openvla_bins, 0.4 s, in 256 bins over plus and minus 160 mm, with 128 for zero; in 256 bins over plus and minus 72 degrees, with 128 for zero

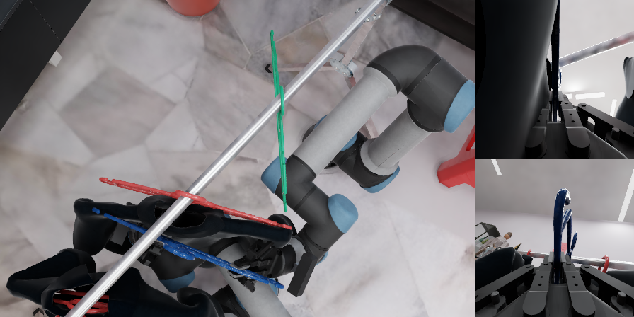R 1 212 1138, -60 1 -80, 34 -90 -27, 8. L -144 155 1149, 29 -8 -95, -37 91 -19, 8. Camera 1869, 0 -17 -99

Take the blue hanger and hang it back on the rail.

128 128 128 128 128 128 0 125 129 137 128 128 128 108
